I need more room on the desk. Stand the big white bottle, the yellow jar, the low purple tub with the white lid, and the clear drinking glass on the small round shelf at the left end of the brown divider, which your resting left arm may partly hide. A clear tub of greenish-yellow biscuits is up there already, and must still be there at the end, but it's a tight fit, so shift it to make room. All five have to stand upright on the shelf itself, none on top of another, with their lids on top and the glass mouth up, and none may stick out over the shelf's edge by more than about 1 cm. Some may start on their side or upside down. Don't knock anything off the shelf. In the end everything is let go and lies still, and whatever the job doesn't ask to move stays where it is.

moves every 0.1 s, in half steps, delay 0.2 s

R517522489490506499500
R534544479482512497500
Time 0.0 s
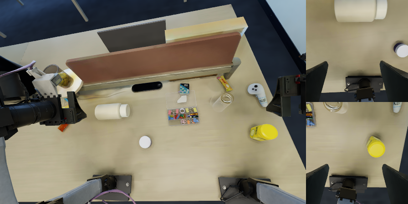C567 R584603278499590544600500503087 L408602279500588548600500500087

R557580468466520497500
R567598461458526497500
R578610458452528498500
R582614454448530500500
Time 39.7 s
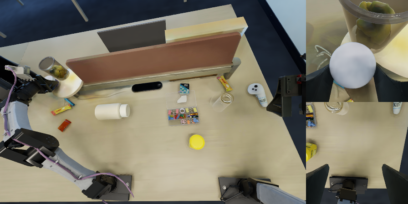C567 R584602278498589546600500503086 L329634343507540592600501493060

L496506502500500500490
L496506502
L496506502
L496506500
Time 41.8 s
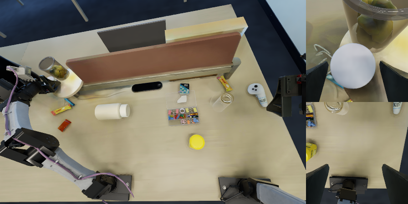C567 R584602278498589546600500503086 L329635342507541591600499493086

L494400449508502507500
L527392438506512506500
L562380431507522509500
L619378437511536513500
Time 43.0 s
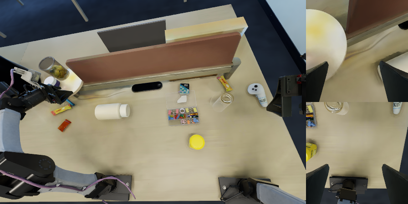C567 R584602278498589546600500503086 L378623318543546578589495454086

L662498426508546507500
L660504424508548505500
L658508426508548505500
L656510424508550505500
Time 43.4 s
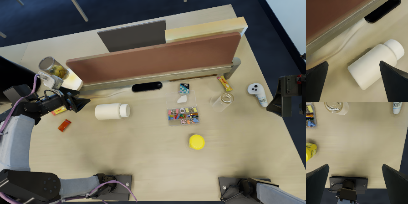C567 R584602278498589546600500503086 L401625309557548567577495437086

L657512422506552504500
L651516422505554508500
L645522421505554510500
L643524421505556510500
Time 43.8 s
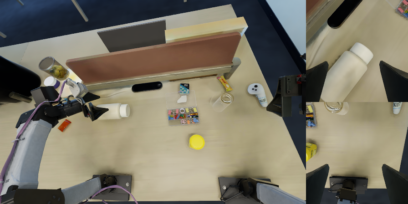C567 R584602278498589546600500503086 L430630298574550545553496416086

L638526423503556508500
L642516433505558508500
L643506443509558507500
L643508443508556507500
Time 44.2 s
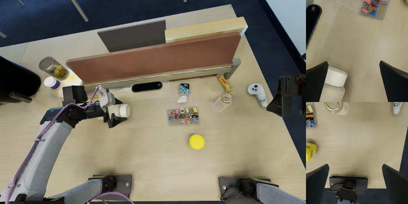C567 R584602278498589546600500503086 L452633290582553522527498404086

L641510445506552506500
L641510445506548504500
L641510445506546504500
L637516441502544504500
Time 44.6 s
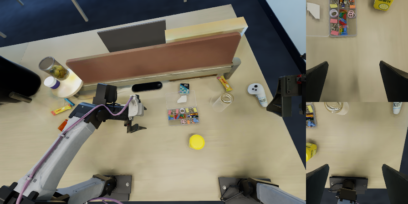C567 R584602278498589546600500503086 L482636278582556492489501401086

L635522440502540504500
L619530443502534504500
L607534446502528504500
L576546452498516506500
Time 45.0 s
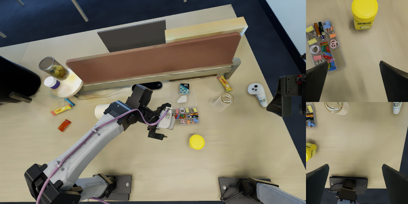C567 R584602278498589546600500503086 L503641269577558473466501406086

L554556456493506508500
L529544466491500507500
L512540471491496507500
L498530478491496507500
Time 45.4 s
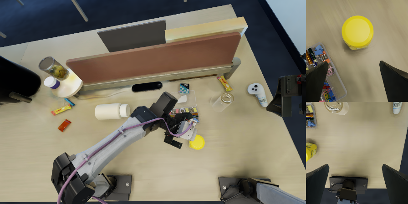C567 R584602278498589546600500503086 L517648263574559467458502409086

L491522481491496507500
L491506487494498504500
L495494492498498500500
L495494492
